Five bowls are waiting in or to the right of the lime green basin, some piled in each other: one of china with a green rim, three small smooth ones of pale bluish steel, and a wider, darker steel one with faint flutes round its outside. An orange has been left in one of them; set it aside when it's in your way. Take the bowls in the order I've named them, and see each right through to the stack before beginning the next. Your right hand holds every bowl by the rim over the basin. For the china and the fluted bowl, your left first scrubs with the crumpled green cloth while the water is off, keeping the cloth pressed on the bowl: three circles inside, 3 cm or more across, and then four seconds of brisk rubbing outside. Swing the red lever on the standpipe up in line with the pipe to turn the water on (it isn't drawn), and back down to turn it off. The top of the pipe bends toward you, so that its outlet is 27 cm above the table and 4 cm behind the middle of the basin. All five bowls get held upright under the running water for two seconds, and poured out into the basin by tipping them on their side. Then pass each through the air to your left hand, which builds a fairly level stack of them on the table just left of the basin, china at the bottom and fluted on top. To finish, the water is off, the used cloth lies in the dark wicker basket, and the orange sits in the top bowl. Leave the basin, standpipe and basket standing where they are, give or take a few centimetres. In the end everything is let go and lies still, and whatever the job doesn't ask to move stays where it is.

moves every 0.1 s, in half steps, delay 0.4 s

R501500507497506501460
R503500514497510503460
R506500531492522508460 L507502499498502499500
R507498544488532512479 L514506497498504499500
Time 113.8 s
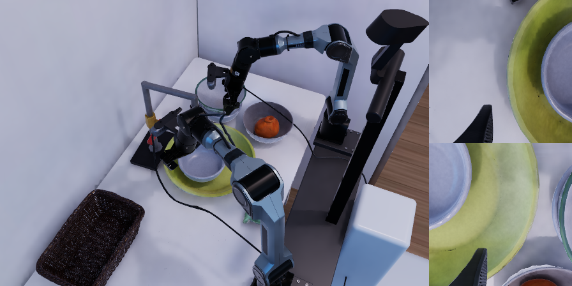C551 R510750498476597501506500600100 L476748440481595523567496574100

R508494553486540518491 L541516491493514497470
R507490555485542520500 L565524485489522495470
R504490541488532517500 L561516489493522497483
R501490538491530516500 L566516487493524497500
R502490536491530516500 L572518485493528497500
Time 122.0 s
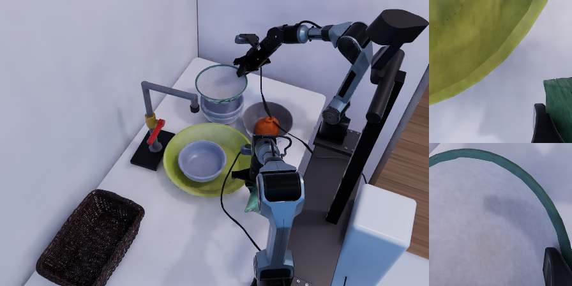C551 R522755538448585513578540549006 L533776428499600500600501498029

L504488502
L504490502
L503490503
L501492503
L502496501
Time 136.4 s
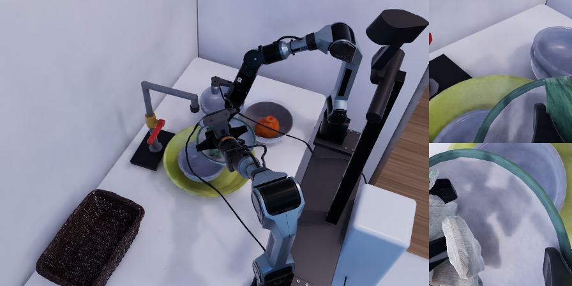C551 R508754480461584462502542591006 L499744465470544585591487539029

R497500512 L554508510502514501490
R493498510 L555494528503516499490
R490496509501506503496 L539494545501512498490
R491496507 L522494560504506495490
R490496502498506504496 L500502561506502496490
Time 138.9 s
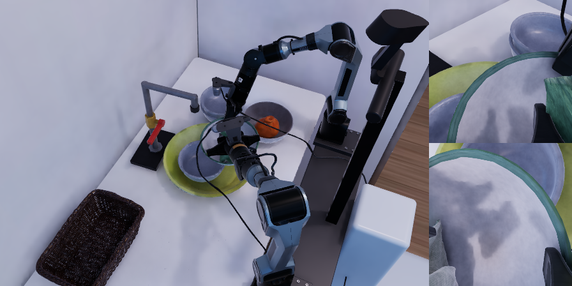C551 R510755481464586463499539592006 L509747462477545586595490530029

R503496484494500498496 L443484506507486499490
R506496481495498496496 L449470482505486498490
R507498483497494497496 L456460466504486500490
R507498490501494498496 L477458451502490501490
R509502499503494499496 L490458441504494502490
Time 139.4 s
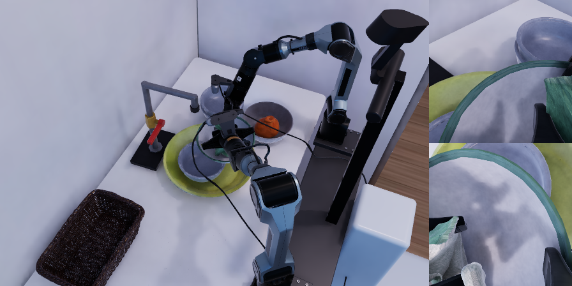C551 R507755483460585466502538592006 L504749470475545586593488534029

R512510507505494498495 L514478443504498502490
R509512515507496499495 L528494449504502500490
R506510518507498499495 L544510469504508502490
R504508517 L556520487502512501490
R499504513 L554508510502514501490
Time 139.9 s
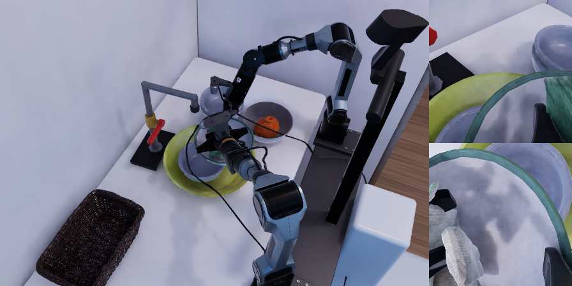C551 R507753478460583461503543590006 L500744463470544585591487539029

R493498510 L552494527503516499490
R488494508500506504495 L535492545502510496490
R488494503498506504496 L522492560504508495490
R490494498498504504495 L502502562505502498490
R490494493497504503496 L486510557507498499490
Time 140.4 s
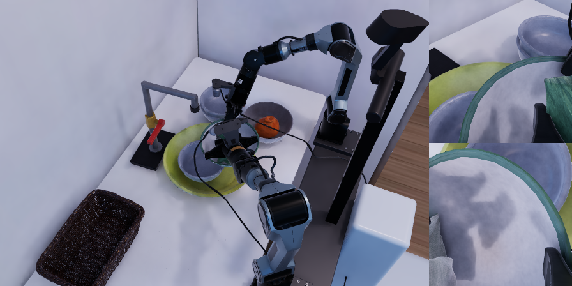C551 R510755480465586462500540592006 L508746459476543587594490532029

R492496494 L468496543507494499490
R497494488494502499495 L451486527508490497490
R502494481492500499495 L447476501506486496490
R506496481493498497495 L446470483505486498490
R507498483497494497495 L461464464502488501490
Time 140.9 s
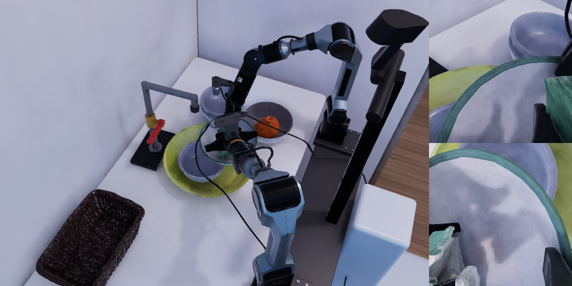C551 R509755483462586465500537593006 L507749468477545586595490531029

R507500490501494498495 L474456450502490501490
R510504498503494497495 L494466443504494502490
R511512509506494496495 L510478441
R510512517508496497495 L517450461504500502490
R506510518507498499495 L518418479501504503490
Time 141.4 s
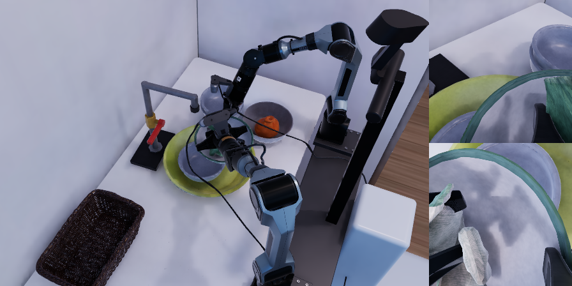C551 R507753479459583462503543590006 L499746466471545585592487538029

R503510519506498501495 L516382487
R502508516 L515348489508504501490
R501508509 L509368495514502502490
R500506500 L506402501518500503490
R499506497 L505434504518500503490
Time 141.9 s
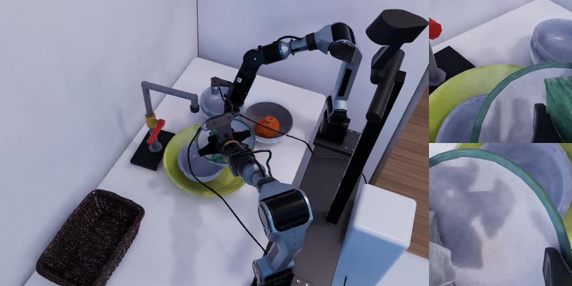C551 R508753479462584461502542591006 L502740458472549582592489539029

R499504497 L504442506518500503490
R497502497 L503442508518500503490
R497502497 L503442508518500503490
L503448508516500503490
L503464508513500501490
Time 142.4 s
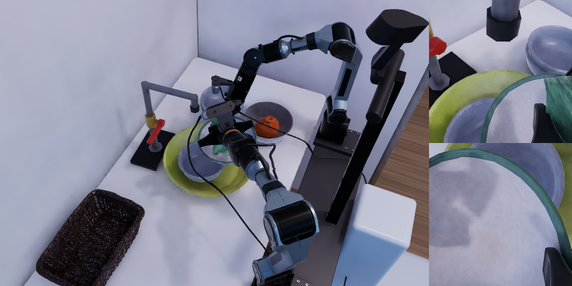C551 R509754481462585463500541591006 L502730456472551582592489538029

L502480505508500501490
L501492503
hold
hold
hold
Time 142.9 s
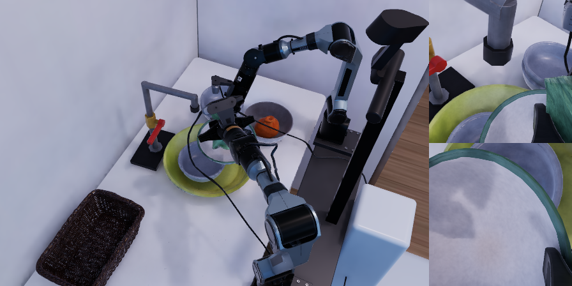C551 R508754481462585463501540591006 L502724457471545585592488537029

hold
L497504488500496496490
L493508475501492492490
L487516449503484484490
L480528426501478477490
L480524439502482481490
L479528437501478478490
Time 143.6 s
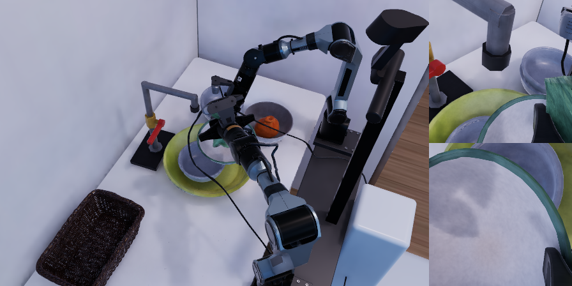C551 R508754481462585463501541591006 L503722457471543586592486538029

L480534430503474473490
L483532443501478477490
R502498501 L480536441500476474490
L477538436501472472490
R508492506500504500495 L473544430503466467490
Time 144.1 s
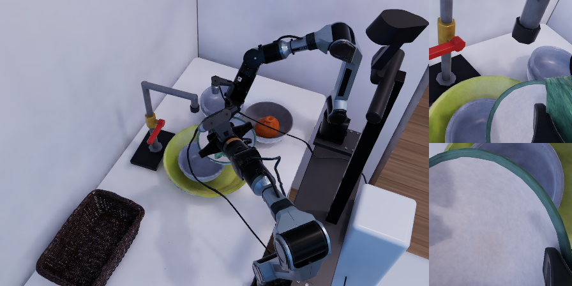C551 R508754481462585463501541591006 L500724444465543583582471549029

R516484509500508500495 L473548432505464463490
R527472518498514499495 L473550441504466465490
R535460524500516500495 L473550447502466464490
R542456529500518500495 L475550457504466460490
R546458530501518498495 L475550461505466459490
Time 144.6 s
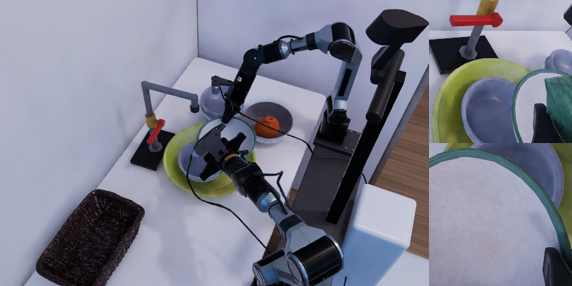C551 R509754481462585463502541591006 L496729434459546579567456560029

R541466526501516498495 L476552470505468459490
R534474523501514498495 L477556477503468458490
R523484517500508500495 L476560490501470457490
R514492513 L477564499500470454490
R509496510 L477560512499472456490
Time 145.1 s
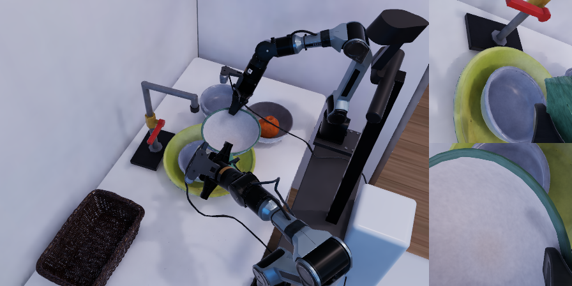C551 R515746484457584466512543590006 L491735425453552571540440570029

R506496507 L480552522500474459490
R504494506 L486540518501480468490
R502496505 L493532517499488478490
R503498503 L498526519496494483490
L502524520496496485490
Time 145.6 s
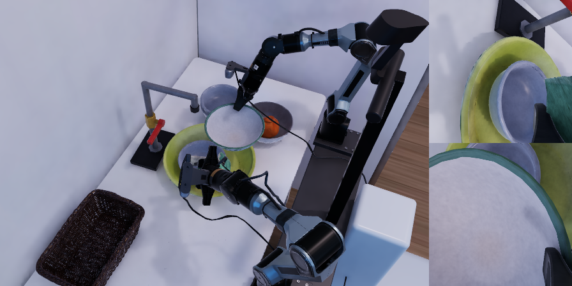C551 R518744486456584468517543589006 L486744425455562564507431572029

L503524519495496487490
L503522514495498491490
L505520513494500493490
L507518514493500495490
L507514514495500496490
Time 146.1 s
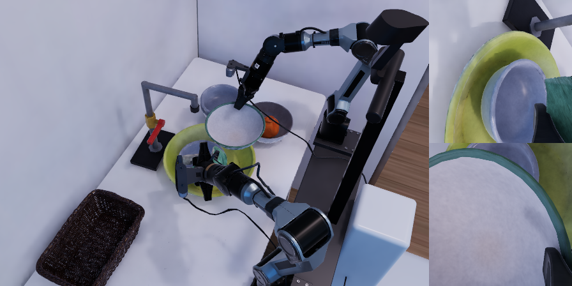C551 R518743486456584468517543589006 L485748430458567561490429570029

L506514507495500496490
L502514501494502498490
L501514498494502498490
L501514498494502498490
L501514498494500498490
